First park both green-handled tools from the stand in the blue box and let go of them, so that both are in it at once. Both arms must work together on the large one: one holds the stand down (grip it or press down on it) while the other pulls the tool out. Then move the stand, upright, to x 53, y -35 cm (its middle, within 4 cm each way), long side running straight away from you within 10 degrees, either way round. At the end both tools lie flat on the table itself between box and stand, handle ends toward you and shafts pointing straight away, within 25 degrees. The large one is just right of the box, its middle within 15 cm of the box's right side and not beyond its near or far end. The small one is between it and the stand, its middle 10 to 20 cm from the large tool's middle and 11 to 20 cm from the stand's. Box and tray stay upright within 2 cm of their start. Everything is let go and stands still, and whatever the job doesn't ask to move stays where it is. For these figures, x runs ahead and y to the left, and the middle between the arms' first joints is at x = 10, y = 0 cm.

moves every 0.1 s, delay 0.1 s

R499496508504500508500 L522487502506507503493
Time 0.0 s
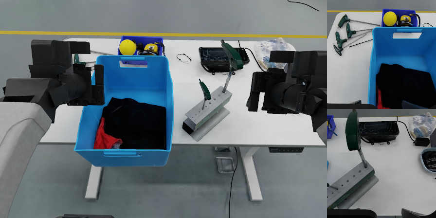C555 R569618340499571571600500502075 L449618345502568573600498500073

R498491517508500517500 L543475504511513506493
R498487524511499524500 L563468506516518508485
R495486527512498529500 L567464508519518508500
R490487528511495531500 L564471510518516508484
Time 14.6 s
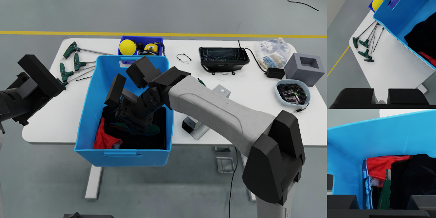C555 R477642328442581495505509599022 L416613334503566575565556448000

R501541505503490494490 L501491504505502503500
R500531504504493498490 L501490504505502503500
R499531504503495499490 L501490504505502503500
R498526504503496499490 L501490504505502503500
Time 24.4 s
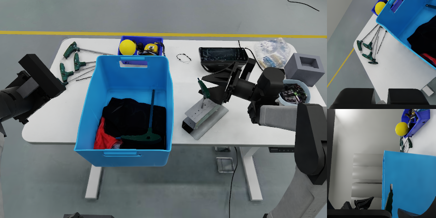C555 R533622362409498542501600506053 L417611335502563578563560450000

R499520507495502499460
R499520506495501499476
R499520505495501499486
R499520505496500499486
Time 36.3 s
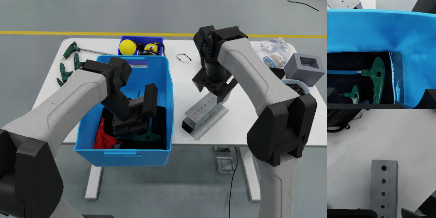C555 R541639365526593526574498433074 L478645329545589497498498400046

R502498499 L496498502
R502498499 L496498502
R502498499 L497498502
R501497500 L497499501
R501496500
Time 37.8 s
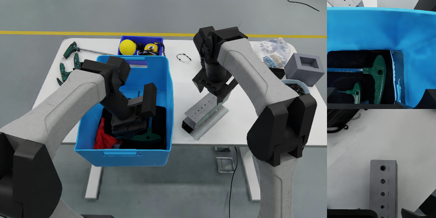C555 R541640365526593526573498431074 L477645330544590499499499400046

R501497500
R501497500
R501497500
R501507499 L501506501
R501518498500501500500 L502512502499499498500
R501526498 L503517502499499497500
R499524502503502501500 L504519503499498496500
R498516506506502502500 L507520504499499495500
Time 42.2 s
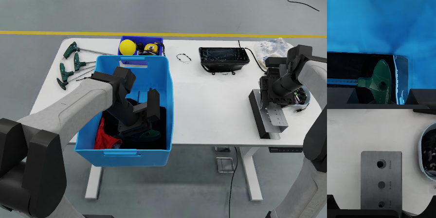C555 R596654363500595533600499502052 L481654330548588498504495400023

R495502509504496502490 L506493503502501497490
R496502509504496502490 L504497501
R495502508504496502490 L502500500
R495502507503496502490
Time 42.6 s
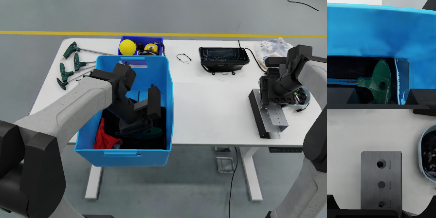C555 R596654363500594534600499502052 L482652331550587500503498400023

R495502507503497502490
R495502506502497502490
R495502506502497502490
R495502506502497502490
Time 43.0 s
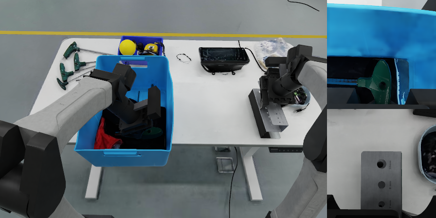C555 R597654363500594534600499503052 L482652331550587500503498400023

R495502506502497502490
R495502506502497502490
R495502506502497502490
R495502505502498502490
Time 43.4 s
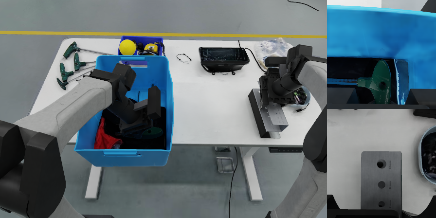C555 R596654364500594535600499504052 L483651331550586499503497400023

R496502504
R496502502
R497502501
R497502500
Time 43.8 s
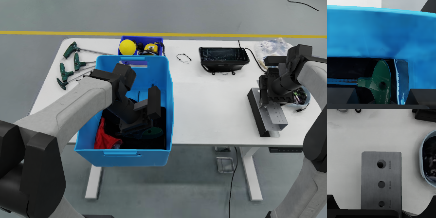C555 R596654365499593536600499505052 L483651331550586499503497400023

R497502500
R499502498500500501523 L497475500506498498490
R500501496499500501523 L493449499511495495490
R501501495499500501522 L489425497514491492490
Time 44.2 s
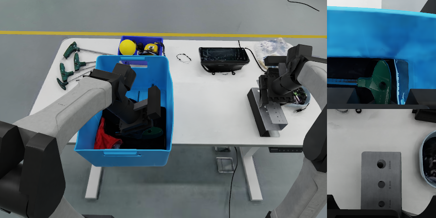C555 R596654365498593537600500506062 L482650331551586501503499400023

R504499492 L486411495515487490490
R506490492 L496414497512488490490
R507481491497502498500 L507425495507491491490
R506468490497501498500 L534449499503500495490
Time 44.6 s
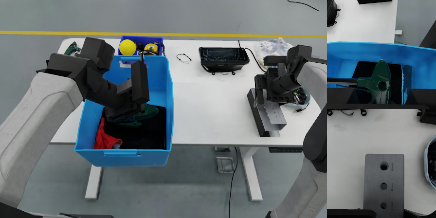C555 R594654366495592538600503507074 L480621332558578524514520403023

R506456490498500498500 L555468502502508498490
R500450483498494498488 L571487504502513502490
R495449473497488498488 L573500510503513505490
R489449462495481498485 L570507514506510508490
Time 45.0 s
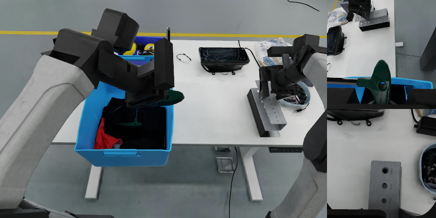C555 R594645367493592540599502512062 L499607331565573521501527404023

R485445457496476499490 L570506520511508508490
R486446459498476498485 L569511525513505508490
R487452461498478498500 L568517529514503508490
R492467468497485498495 L556538534508498508490
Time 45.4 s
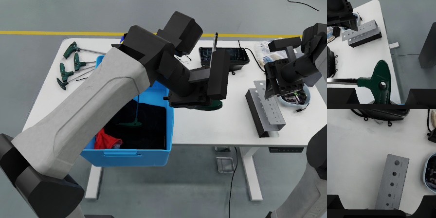C555 R590632359484591537594503533040 L523610332562577514483531407023

R496480475496492498506 L544555535502493509490
R500488480496497498500 L525570533493489509490
R502489484497499497500 L511576532489486509490
R503489486498500497500 L501577527485485507490
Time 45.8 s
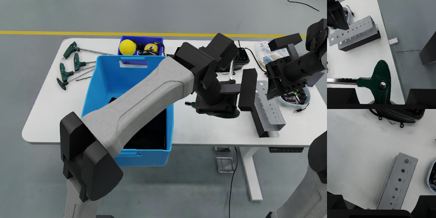C555 R588628355479591535590505543040 L537628337554583511479526406023

R504489487498501497500 L496576523483484505490
R504489487498501497500 L494575517482485503490
R504489487498501497500 L493577510480486503490
R504489487498502497500 L494566504485490502490
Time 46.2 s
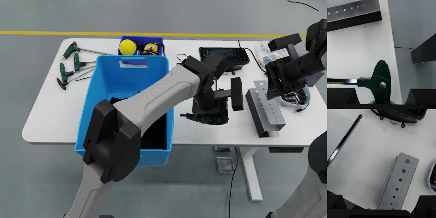C555 R587628355478591534590505544040 L536650343548588502490508401023

R504489487498502497500 L496554501490493501490
R504489487498502497500 L498539500495495500490
R504489487498502497500 L501530503499497498490
R504489487498502497500 L501523505500497498490
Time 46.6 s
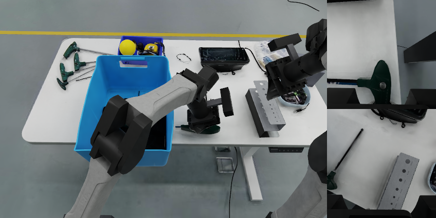C555 R587628355478591534590505544040 L534664343546589496495498400023

R504489487498502497500 L498519502499497500490
R504489489498502497500 L496514500498497501490
R505490492499502497500 L495513499497497502490
R504493496500501497500 L495512499497497502490
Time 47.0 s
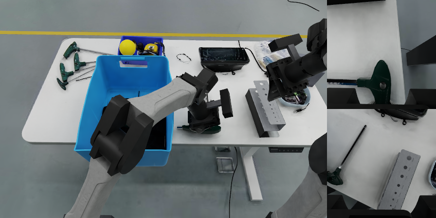C555 R587626353479592533590505544040 L535667344548587497495500400023

R504497498 L495512499497497502490
R504498498 L495512499497497502490
R504498499 L495512499497497502490
R503498499 L495512499497497502490
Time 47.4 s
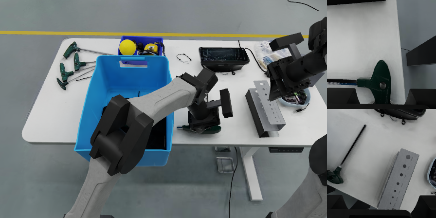C555 R588626352480592532590504543040 L535667344549587497496500400023

R503498500 L495512498497497503490
R503498500 L495512498497498503490
R503498500 L494512497497499503490
R503498500 L494512497498499503490
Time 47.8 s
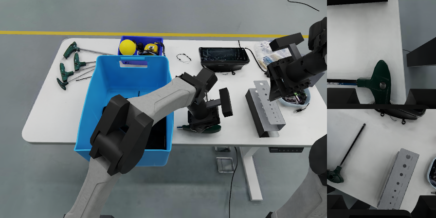C555 R588626352480592532590504543040 L536667344549587498497499400023

R503498500 L494512497497499503490
R503498500 L494512497497499503490
R503498500 L494511497497499503490
R503498500 L494511497497499503490
R502498500 L494512497497499503490
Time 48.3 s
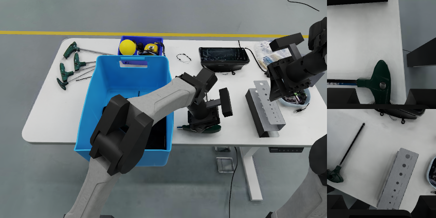C555 R588626352481593532590504543040 L536667344549587498497499400023

R501498500 L494511497498499503490
L494511497498499503490
L494510496498499504490
L494509496498499504490
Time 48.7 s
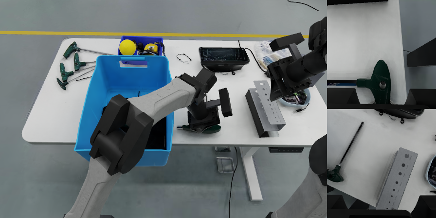C555 R588625352481593532590503543040 L536667344550587498497499400022

L494509496498499504490
L494509496498499504490
L494509496498499504490
L494509496498499504490
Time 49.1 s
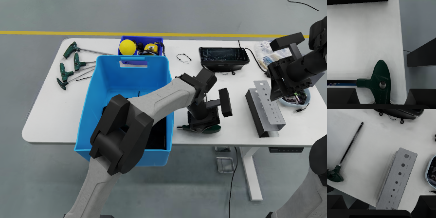C555 R588625352481593533590503543040 L536667344550587498497499400022

L494509496498499504490
L494509496498499504490
L494508496498499503490
L495506496498499503490
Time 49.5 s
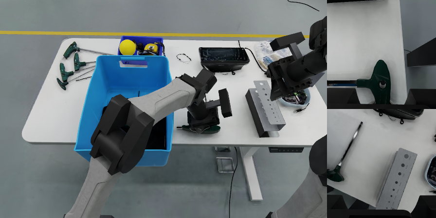C555 R588625352482593533590503543040 L535668344549587498497499400022

L496504497
L496504497
R495499500 L496503497498500502524
R490497500500498501500 L496502497498500502524
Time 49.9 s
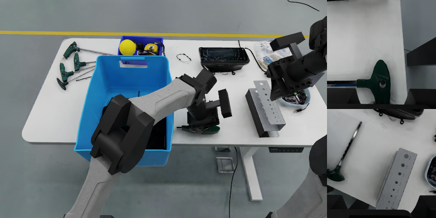C555 R588625352482593533590503543040 L535668344549587498498499400022

R486496500500497501500 L496501497498500502523
R483494500501497501500 L497497498
R482494500501497501500 L498481499
R482494500501497501500 L498469499501500501500
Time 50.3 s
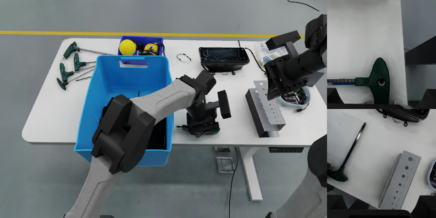C555 R585624352481593533589502546040 L534670344547588496498497400046

R482495499500497502500 L499447500506497501500
R482496500500497502500 L501428503513495499500
R482496499500498502500 L499411501518492498505
R481495499500498502500 L498394500522491495505
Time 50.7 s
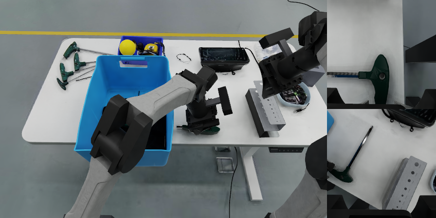C555 R580622352479592533586502550040 L532663344543590500503498400046

R476493499500497502500 L494386500523489491508
R471491499501495502500 L487388501522486490500
R471492499501495503500 L472399500518482489507
R473493498500496503500 L462409498514480489500
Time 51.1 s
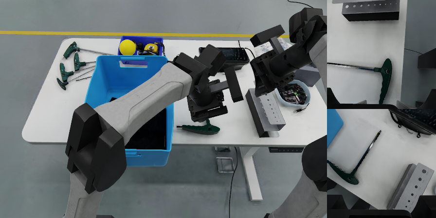C555 R573620352477592532583501555040 L531636343547586521513517402053

R473492498501496503500 L447423496510477489507
R469491498501495503500 L436434495507474489500
R463490498501494503500 L427449493504472489507
R459488498502493504500 L426457492503471488500
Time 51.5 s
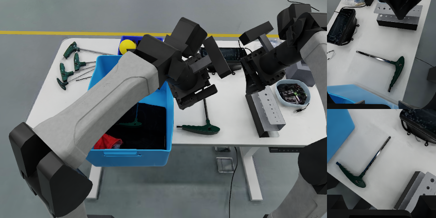C555 R565617352475591532579501561040 L516616344548578541538523411060

R457487497502492504500 L425466490502471488506
R455488496502492504500 L426471490502470488500
R450485496503491505500 L427476490502469489506
R446485496504490505500 L427480490503468489505
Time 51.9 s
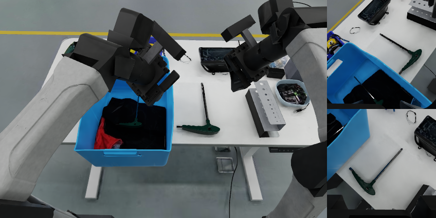C555 R551612352470589534572498569040 L490609343539575554568517428066

R441484496505489506500 L427485489503467490507
R438485496505488506500 L427488488504466490500
R434487497505487506500 L428489489506466491500
R431490498506486505500 L429490489508466492500
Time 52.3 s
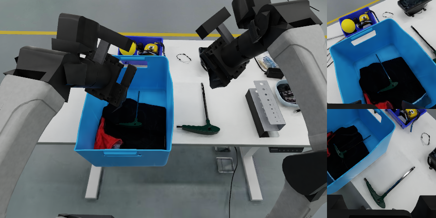C555 R533605349462585535561495579040 L465610340521574564591509459072

R427502500504484503495 L430490489510465493500
R425515502503482501495 L430491489511465494500
R427530505502481497500 L431492489512464496500
R430539505502480494500 L430494489512464497500
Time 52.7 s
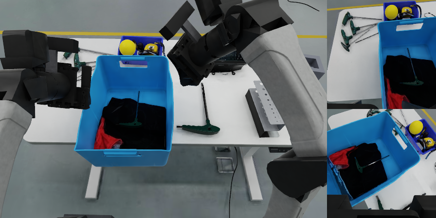C555 R511601345452581533544490589034 L440613336498572569600504499072

R436550507502479491500 L438495490511468499500
R441558508501478490500 L443495491511471500500
R452570508499479489500 L466490497510483501500
R460577508497480490500 L484485501510492502500
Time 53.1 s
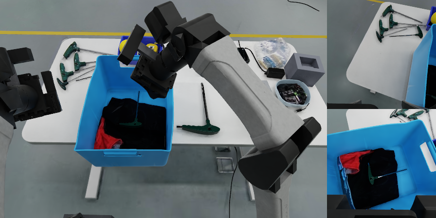C555 R491614343452585522521487597035 L419617332475572565594500535072

R469580507493482493500 L497480504510498503500
R474583506489484497500 L501481504509500503500
R479574503486487501500 L502482502507501503500
R483563500485490505500 L502483501507501503500
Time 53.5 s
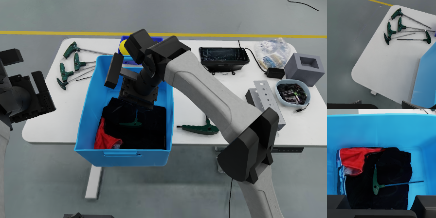C555 R482634344455589509504492600035 L415617332471570565591499541072

R488542500489494505500 L502483501507502503500
R492527501493497505500 L502483501507502503500
R494520502496498503500 L502483501506502503500
R495520500496498502500 L503483501506502503500
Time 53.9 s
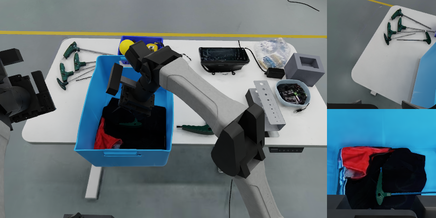C555 R480642344452588499498500600035 L415617332471570566591499541072

R497519500496499500500 L503483500506502503500
R498519500496499500500 L502483500506502503500
R498519500496499500500 L502483500506502503500
R498519500496499500500 L502483500506502503500
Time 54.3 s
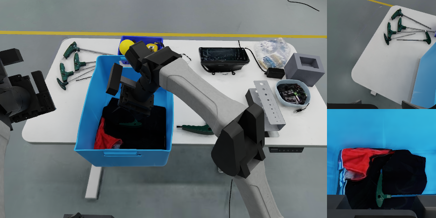C555 R479642344451587498498500600035 L415617332471570566591499541072

R498519500496500499500 L503484501506502503500
R499519500496500499500 L503483501506502503500
R499519500496500499500 L502485501506502503500
R499519500496500499500 L502486501505502503500
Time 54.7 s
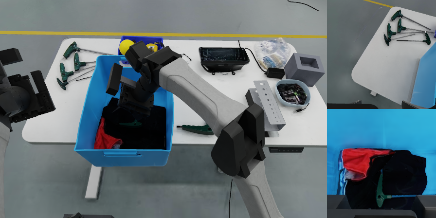C555 R479642344450587498497501600035 L415616332471569566591499541072

R499519500496500499500 L502487501505502503500
R499519500496500499500 L502487501505502503500
R499519500497500499500 L502487501505502503500
R500517500497500499500 L501488502505502503500
R501511500 L501488502505502503500
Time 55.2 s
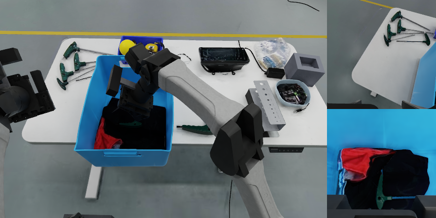C555 R479644344450587497497502600035 L415616332471569567591499541072

R500504502 L501490502504501502500
R499502501 L501493501503501502500
R500502501 L502494501
L502494501
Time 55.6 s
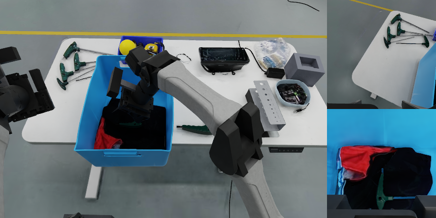C555 R479646344451587496497503600035 L415615332470567568591499541072

R500502501 L501494501
L500494500
R500502500 L500494500
L500494500
R489507500499500502500 L500494500
R478513499499500505500 L500494500
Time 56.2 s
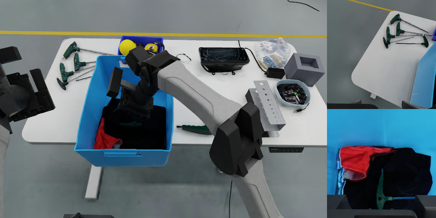C555 R479646344451587496497503600035 L416615332471567568592499540072

R471521499499500506500 L500494500
R469526499499500506500 L500495500
R475532496499500505500 L500497500
R483536496499500504500
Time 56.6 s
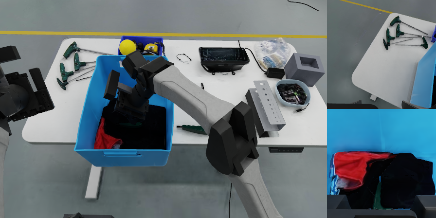C555 R473652345447585496497503600035 L416613332470565570592499540072

R490534498
R492525502501501503500
R492515502501501503500
R493513501
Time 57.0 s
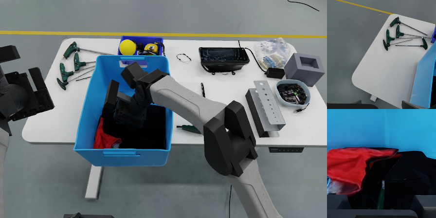C555 R472660344446584494497505600034 L416613332470565570592499540072

R495512501501501500466
R496512500500501500466
R497512496499500499479
R498512495498500498485
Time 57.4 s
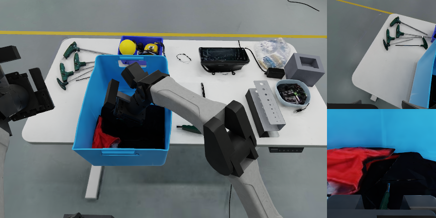C555 R471661346444583497497502600016 L416613332470565570592499540072

R499512495498500498485
R498512495498500498485
R498507495
R499503495
R499498495
R498493495
R498486495
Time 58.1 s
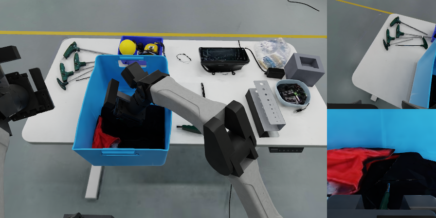C555 R470660346444583497497502600016 L416613332470565570592499540072

R499480495
R499472495
R499465495
R500475494
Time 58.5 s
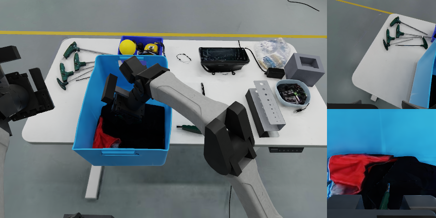C555 R470654346444583497497502600016 L416613332470565570592499540072

R502487492
R504501490497500497490
R503503490497500497490
R501502493498500498490
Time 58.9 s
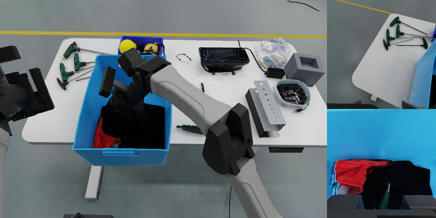C555 R470649346444582497497502600016 L416613332470565570592499540072

R501500493
R501500493
R500500493
R500500494
R501500493
R501500494
R500500494
R500500494
R500500494
R500500494
R500500494
R500500494
R500500494
R500499496
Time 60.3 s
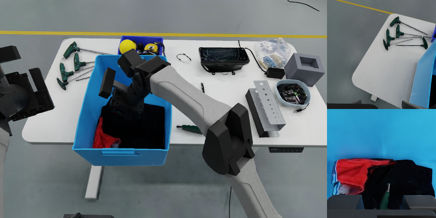C555 R470649345444583496497503600016 L416613332470565570592499540072

R501499497
R501499498
R501499499
R501499499
R501499499
hold
R503474499504500502490
R505449500509498505490
R514426501514498507490
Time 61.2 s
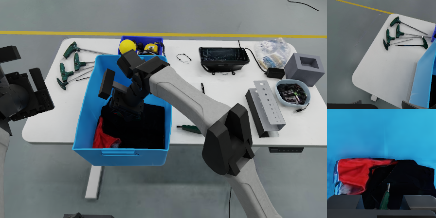C555 R470649345445583495497504600016 L416613332470565570592499540072

R520404503519497509490
R531395505522497510490
R541400507521498508490
R557420510518500505490
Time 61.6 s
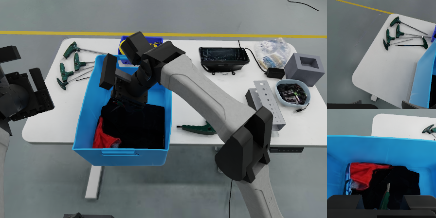C555 R475628343439579503493491599016 L416613332470565570592499540072

R567438510514500502490
R575460508509500499490
R578474504506499498490
R577493501502498496490
